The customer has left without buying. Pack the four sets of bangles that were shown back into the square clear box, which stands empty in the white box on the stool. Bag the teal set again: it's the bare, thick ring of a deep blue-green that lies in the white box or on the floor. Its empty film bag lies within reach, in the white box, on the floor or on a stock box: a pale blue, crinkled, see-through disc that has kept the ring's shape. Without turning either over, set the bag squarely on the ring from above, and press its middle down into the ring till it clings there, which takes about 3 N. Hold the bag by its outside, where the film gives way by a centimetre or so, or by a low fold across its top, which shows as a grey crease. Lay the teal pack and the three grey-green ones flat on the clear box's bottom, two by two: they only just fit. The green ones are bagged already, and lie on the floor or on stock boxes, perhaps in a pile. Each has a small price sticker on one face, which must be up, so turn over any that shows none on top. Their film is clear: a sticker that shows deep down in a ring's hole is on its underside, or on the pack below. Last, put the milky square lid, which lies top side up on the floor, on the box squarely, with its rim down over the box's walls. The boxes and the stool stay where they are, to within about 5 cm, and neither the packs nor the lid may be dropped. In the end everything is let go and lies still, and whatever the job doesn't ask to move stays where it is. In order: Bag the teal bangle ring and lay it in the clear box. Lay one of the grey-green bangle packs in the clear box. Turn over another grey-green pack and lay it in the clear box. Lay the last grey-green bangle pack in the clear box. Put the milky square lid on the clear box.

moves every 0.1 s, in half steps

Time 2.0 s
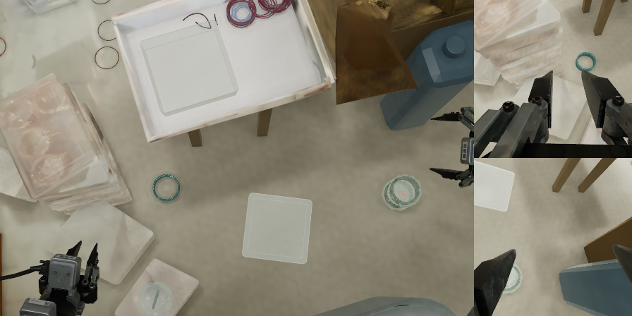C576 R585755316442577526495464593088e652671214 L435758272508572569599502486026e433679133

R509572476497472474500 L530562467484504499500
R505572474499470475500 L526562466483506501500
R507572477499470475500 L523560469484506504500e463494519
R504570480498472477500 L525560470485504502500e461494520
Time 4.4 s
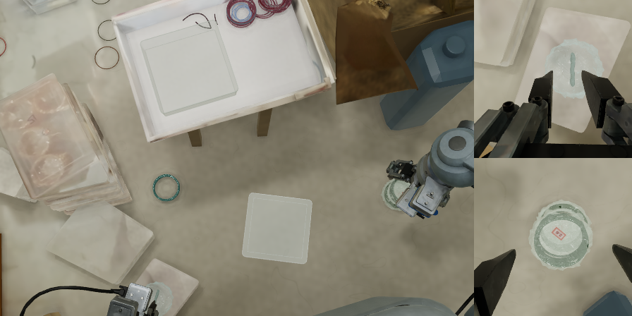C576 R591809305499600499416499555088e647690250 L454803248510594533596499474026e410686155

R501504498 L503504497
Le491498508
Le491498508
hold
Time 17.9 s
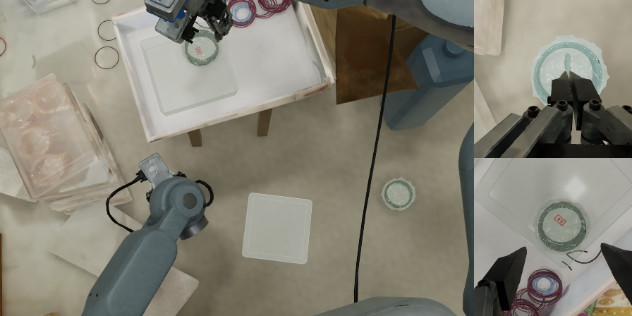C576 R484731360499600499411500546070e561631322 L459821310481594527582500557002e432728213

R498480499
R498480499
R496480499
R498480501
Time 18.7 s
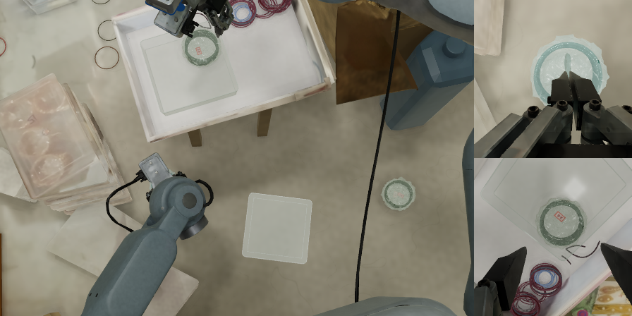C576 R484726360499600498411500546070e561628321 L459821310481594527582500557002e432728213

R496498499
R496498499
hold
hold
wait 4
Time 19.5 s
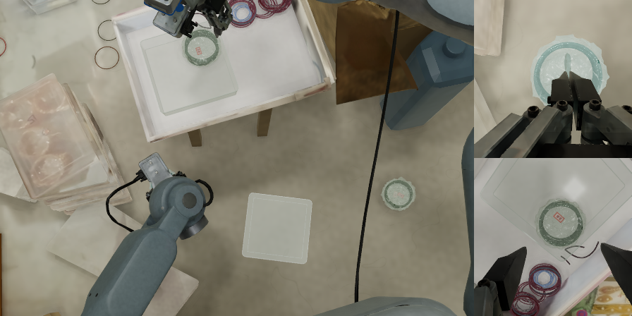C576 R483726360499600498411500546070e561627321 L459821310481594527582500557002e432728213

R521498479500500500518
R539498457500500500518
R553498444501498498513
R554498443
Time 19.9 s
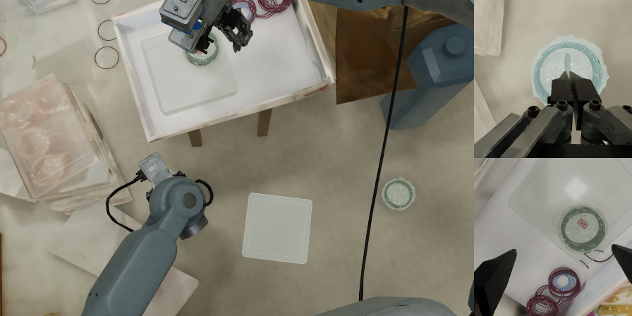C576 R489726354499600499411499546087e569624321 L459821310481594527582500557002e432728213

R552498442500502500500
R553500444500506500500
R554500443498508499500
R552500442498510499500
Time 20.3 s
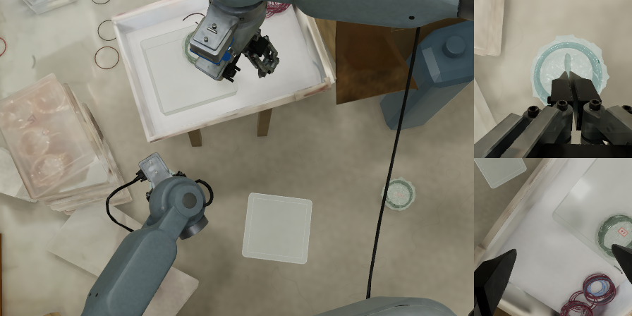C576 R501725342498600499414499551087e582620318 L459821310481594527582500557002e432728213

R553502444500510500500e553478482
R553504444500510500500e551478481
R554506451501510498500 L508476486502512501498
R548508455498510499500 L517450469502526501498
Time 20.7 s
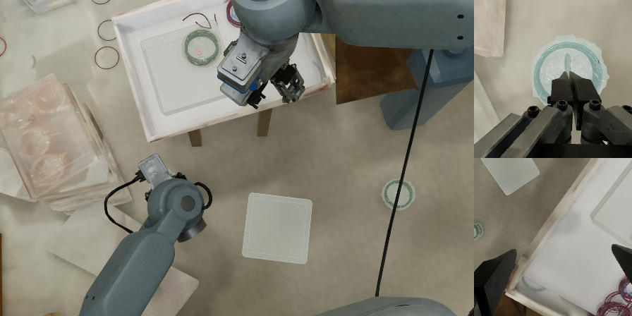C576 R510726332498600500419499558087e592617315 L459817308482594529585500552002e430726211

R538506463498508499500 L519452468500526500498
R537508467500508500500 L523448471501526498498
R540512463500508500500 L521440469501530498498
R539512465498508499500 L518448472501526498498e444462492
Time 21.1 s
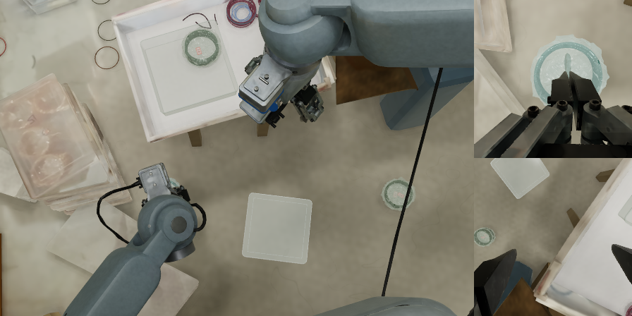C576 R518728326498600499422499563087e600617313 L461807302488594531594500535002e420721206

R538514467498508499500 L519446476501526498498e441456504
R540518468500508500500e532494484 L517436478502532501498
R538518469500508500500e525490484 L515442484502526499498
R540518470499508498500 L518442482501526498498e447450510
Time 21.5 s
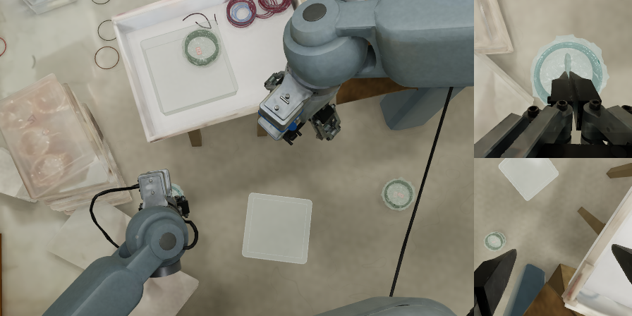C576 R524730321498600500426499567087e605616310 L463797298494594533598500519002e411714205

R544524471498510499500 L514434481500530500498e439438516
R537522473500508500500 L510438488502528501498
R539526474500508500500 L512440487502528499498
R539530474498508499500e523500486 L511436482501530498498e454438510
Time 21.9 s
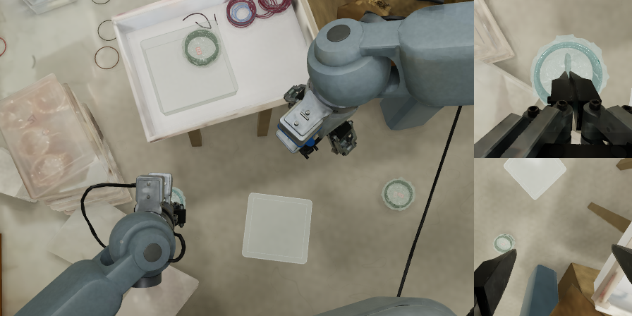C576 R532735316498600500431499572087e612618307 L465783294501594533600500496002e400701207

R536530475498508499500e516492488 L508440488501524498498e455438518
R537528479501508498500 L506438493502526501498
R541534479498510499500 L509432490500530500498
R535532479498508499500 L505438495502526501498e455400541
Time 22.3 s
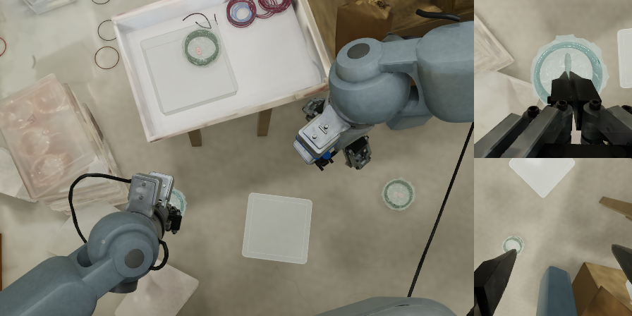C576 R539741313498600500436499577087e616619305 L466771292508594532597499477003e391685212

R535534479498508499500e513502491 L500438500502526501498
R537538479498510499500e511498491 L504434495500530500498
R536534483499508498500 L498438501501526502498
R534534485500508500500 L497438503501526502498e485374537
